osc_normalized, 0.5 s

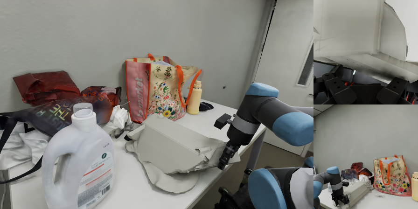R 246 50 78, 18 1 -98, 21 -98 2, 85. Camera 27 569 446, 74 -59 -32, -60 -80 8

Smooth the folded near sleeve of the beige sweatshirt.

[0.022, 0.001, -0.023, 0.002, -0.014, 0.043, -1.00]
